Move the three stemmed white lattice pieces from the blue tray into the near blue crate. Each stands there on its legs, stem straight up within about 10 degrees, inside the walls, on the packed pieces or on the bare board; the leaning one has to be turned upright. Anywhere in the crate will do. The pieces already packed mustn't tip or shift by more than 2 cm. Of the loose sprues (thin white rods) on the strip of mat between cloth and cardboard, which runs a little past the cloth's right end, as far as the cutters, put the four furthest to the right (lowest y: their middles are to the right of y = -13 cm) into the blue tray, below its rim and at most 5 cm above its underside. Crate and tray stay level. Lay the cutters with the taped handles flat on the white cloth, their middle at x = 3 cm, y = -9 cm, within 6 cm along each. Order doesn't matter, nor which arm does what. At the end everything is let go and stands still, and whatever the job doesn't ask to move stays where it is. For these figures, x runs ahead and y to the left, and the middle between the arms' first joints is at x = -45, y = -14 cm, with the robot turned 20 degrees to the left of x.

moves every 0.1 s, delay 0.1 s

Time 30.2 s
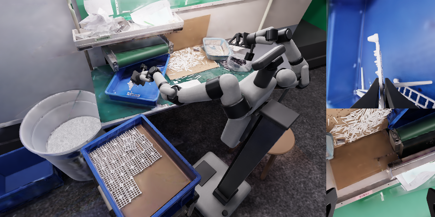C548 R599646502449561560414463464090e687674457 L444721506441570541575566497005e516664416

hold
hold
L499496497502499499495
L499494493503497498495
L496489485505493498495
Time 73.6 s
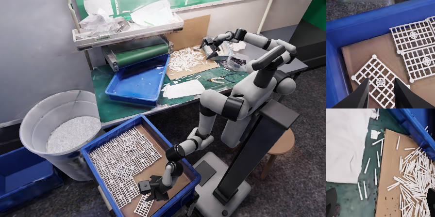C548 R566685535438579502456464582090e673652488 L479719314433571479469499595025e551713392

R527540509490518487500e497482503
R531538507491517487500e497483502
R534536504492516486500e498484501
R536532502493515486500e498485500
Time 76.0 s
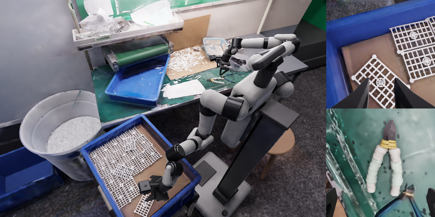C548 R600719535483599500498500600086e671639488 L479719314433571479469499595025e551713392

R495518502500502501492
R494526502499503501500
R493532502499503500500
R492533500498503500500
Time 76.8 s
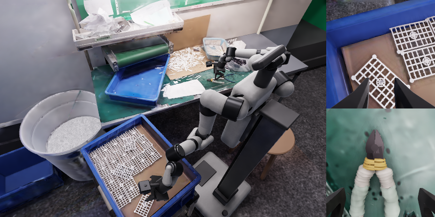C548 R597736539482598503505498600072e668659490 L479719314433571479469499595025e551713392

R499517497
R499514497
R499508497499499500460
R499505497499499500460
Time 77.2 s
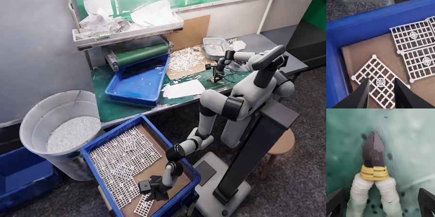C548 R597742539482598503506498600066e667663489 L479719314433571479469499595025e551713392

R499503497499499500460
R500503497499499500460
R499503497499499500460
R499503498499499500460
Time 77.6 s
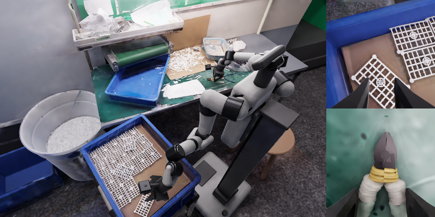C548 R597742539483598503506498600046e667664489 L479719314433571479469499595025e551713392

R500498498
R500494498
R499486498
R499480497
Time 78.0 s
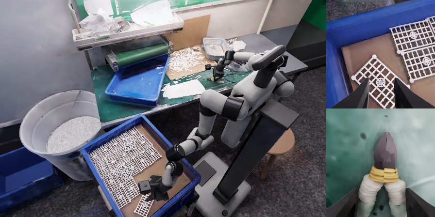C548 R597742539483599502505499600046e667663489 L479719314433571479469499595025e551713392

R497474498
R497471502
R498477501
R498483500
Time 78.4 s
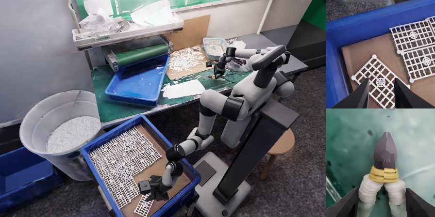C548 R597734538483599501505500600046e668658490 L479719314433571479469499595025e551713392

R498490498
R497493498
R497495499
R497495499
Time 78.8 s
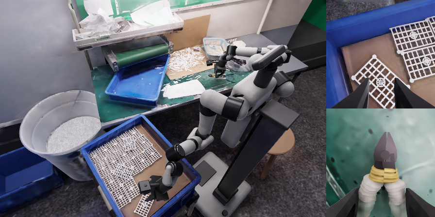C548 R597732538483599501505500600046e668656490 L479719314433571479469499595025e551713392

R497495499
R498496499
hold
hold
hold
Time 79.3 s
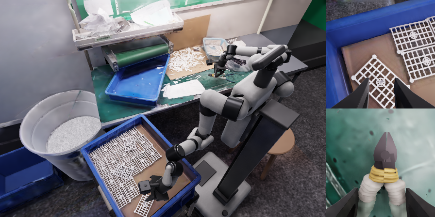C548 R597731538483598501505500600046e668656490 L479719314433571479469499595025e551713392

hold
R496500498
R491500497500499500490
R482500493500497500490
R476501490500496501490
R470500488500495501490
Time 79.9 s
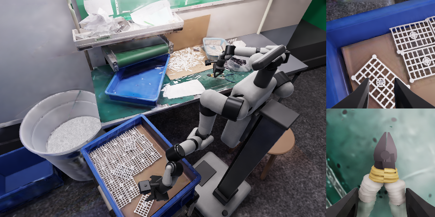C548 R593731537483599501503500600046e666658491 L479719314433571479469499595025e551713392

R468499488501495501490
R466499488500495501490
R467499489500495500490
R467499490501495500490
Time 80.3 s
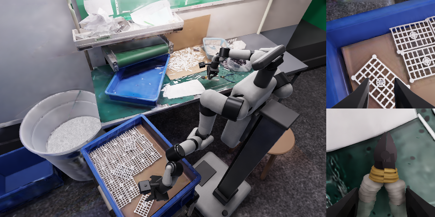C548 R581731531483598499496500600046e659662493 L479719314433571479469499595025e551713392

R467498491501495501490
R467499489500495501490
R469500489500495500490
R467500489501495500490
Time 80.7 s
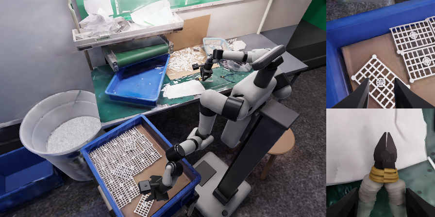C548 R569731526482598498489500599046e651664495 L479719314433571479469499595025e551713392

R467499489501495500490
R468501488500495500490
R468502488500496500490
R470506490501497500490
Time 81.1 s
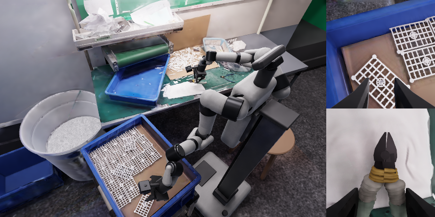C548 R557731521482598497482500598046e641666496 L479719314433571479469499595025e551713392

R472510489e473503500
R482508493500498499490e482500500
R487509496
R487511499
